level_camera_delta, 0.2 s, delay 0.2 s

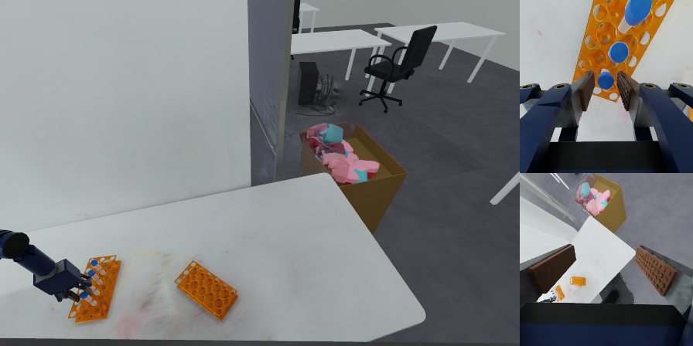R 502 261 228, -2 82 57, 79 36 -50, 75. L -590 866 327, 2 100 3, 84 -3 54, 31. Base. Camera 972, 0 68 73, 100 0 0

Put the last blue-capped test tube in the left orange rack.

R500500500 L500489499500500501511 B500500500
